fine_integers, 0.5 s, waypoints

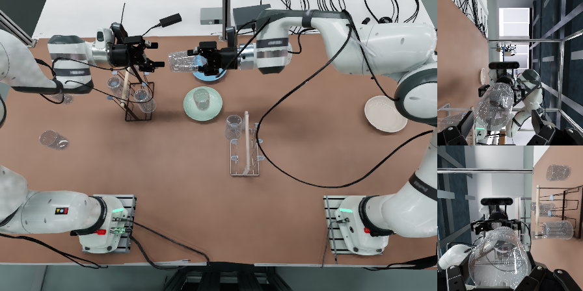R 524 146 330, -2 100 -5, -2 -5 -100, 80. L 537 247 349, 1 -100 -3, 0 -3 100, 89. Camera -10 29 936, 32 2 -95, 0 -100 -2
52435,14551,33047,-16182,-16,305,7991,53702,24655,34885,15972,28,94,8874

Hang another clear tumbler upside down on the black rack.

53475,14834,34296,-15752,83,-67,4008,53720,24303,34382,15680,-44,-132,8900
